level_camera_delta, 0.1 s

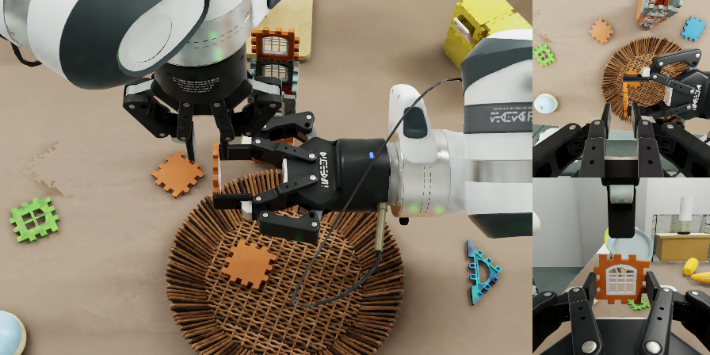R -45 681 399, -100 0 -1, -1 0 100, 54. L -55 622 399, -1 100 0, 100 1 1, 28. Camera 867, 0 86 51, 100 0 0

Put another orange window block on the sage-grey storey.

R500500497500500499460 L500502499501499498501
